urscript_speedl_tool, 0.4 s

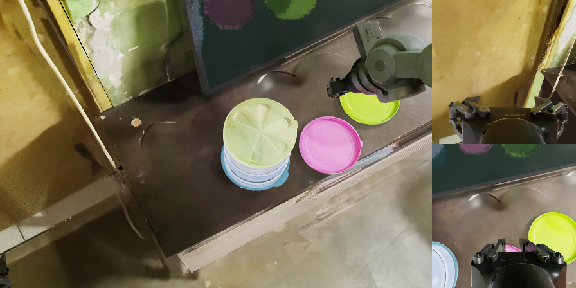R 266 971 526, -10 94 33, 96 1 27, 26. L -419 865 141, -16 58 80, 98 0 19, 102. Camera 1093, 0 92 38, 100 0 0

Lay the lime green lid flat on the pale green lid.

speedl(in_tool([0.004, 0.063, 0.079, -0.08, 0.02, 0.20]), a=5) # right
rq_move(189) # right
speedl(in_tool([0.000, 0.000, 0.000, 0.00, 0.00, 0.00]), a=5) # left
rq_move(0) # left
